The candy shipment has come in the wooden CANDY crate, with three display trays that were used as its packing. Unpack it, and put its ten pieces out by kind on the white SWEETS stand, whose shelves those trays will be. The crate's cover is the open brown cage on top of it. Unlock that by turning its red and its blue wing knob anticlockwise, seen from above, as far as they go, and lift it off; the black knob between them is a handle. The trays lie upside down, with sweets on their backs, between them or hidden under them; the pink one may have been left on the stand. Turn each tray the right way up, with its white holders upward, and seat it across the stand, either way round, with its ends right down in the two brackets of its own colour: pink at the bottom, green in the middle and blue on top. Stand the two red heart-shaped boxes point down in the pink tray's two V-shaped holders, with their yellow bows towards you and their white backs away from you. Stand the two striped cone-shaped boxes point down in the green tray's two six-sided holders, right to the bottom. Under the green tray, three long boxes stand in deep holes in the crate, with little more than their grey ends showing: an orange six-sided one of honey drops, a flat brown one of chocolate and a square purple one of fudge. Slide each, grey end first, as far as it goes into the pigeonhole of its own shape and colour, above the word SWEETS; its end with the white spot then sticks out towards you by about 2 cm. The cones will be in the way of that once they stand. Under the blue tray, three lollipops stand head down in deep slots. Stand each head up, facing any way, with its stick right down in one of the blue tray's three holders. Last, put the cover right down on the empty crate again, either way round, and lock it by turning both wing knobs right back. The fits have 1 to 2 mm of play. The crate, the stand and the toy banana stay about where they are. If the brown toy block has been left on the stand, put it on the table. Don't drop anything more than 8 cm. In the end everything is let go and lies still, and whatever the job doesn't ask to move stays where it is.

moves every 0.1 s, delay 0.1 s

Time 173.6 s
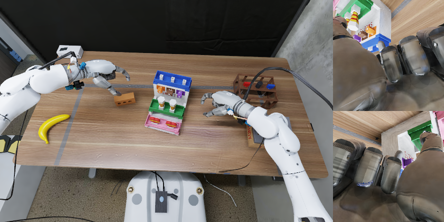C563 R549675341469595504504506400041e602639220 L452652357532594488535500594067e381598256

R560516478498505482500
R561513477497505483493
R561511477497505483493
R561508477498505483495
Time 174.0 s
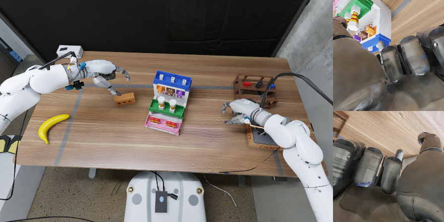C563 R573680333494600502498502400033e609632210 L452652357532594488535500594067e381598256

R560506476498505484500
R560504475497505485500
R560502475497505485500
R552499478498504486495
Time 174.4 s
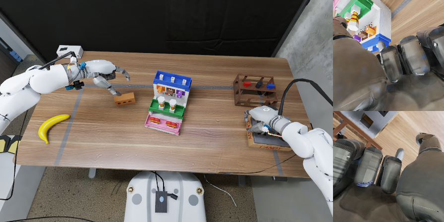C563 R597681324516599499491501400030e613626201 L452652357532594488535500594067e381598256

R544498479498503488495
R524500487499501494500
R508501494
R501502498
